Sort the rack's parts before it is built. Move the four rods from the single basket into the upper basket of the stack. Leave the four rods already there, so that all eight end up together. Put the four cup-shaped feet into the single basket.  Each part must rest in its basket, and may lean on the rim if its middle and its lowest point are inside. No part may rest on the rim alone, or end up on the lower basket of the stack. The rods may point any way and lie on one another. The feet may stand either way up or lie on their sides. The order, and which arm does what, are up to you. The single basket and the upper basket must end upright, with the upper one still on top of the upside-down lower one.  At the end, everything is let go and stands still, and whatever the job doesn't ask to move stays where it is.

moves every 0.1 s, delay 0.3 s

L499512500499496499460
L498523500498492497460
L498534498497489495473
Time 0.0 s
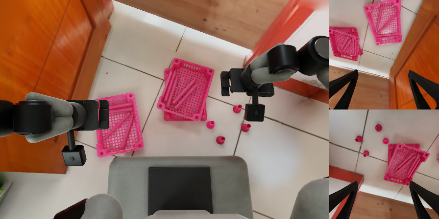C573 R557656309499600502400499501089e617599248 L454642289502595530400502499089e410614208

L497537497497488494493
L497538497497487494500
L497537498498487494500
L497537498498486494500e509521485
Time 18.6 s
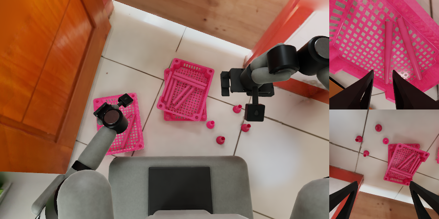C573 R557656309499600502400499501089e617599248 L453728302499600500572500431033e437653227

L501508500500500499490
L501504500500500499490
L500501500500500500471
L501500500500500500477
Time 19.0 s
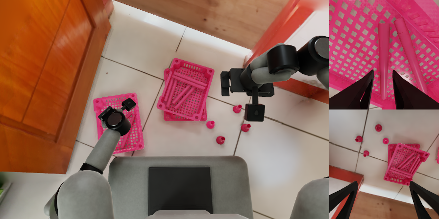C573 R557656309499600502400499501089e617599248 L453735302500600500572500431029e441656226

L500500500500500500486
L500500500500500500486
L500500500500500500486
L500489502
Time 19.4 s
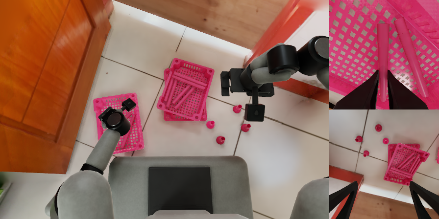C573 R557656309499600502400499501089e617599248 L453735302500600500572500431015e441656226

L500479503
L501465502500502500490
L499457503501503501490
L503457507502509502490e477480509
L509462509502514503490
L515470509501517503490
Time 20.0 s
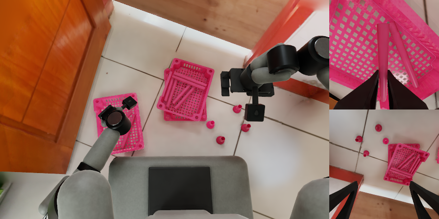C573 R557656309499600502400499501089e617599248 L455727302502600500572499430015e438653227

L514474511502518503490
L505484508502511502490
L499492503501503501490
L498498499
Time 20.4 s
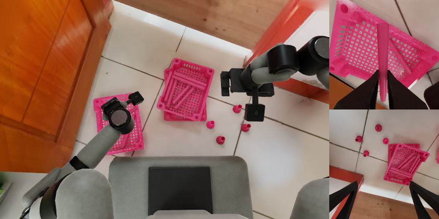C573 R557656309499600502400499501089e617599248 L461713306499600503555503416015e431646231

L498500498
L498499498
L498499498
L498500498
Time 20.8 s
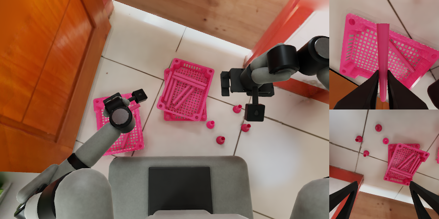C573 R557656309499600502400499501089e617599248 L462710308498600505552505415015e429644233

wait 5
L508500504499503500490
L515499508499507500490
L524497515500510499490
L531494522501512499490
